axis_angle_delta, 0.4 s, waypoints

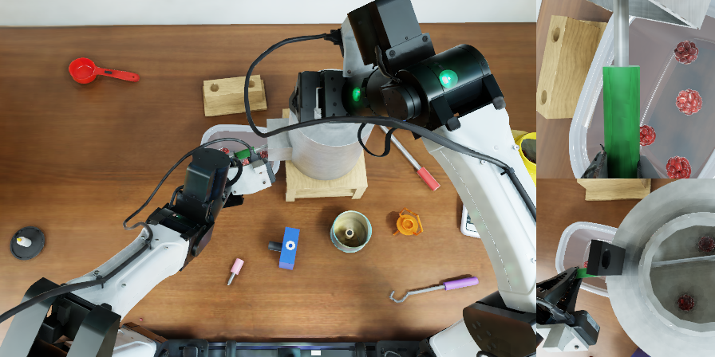R 360 -44 324, 39 37 -85, 19 -93 -32, 95. L 356 116 112, 76 -18 -63, -65 -34 -68, 15. Camera 30 33 898, 35 1 -94, 1 -100 -1

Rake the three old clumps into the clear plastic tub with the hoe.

right position: 0.0 0.0 0.0; gripper: 9.5
left position: 0.6 -1.5 0.6; rotation: -0.95 0.07 -0.30 1.6; gripper: 0.0
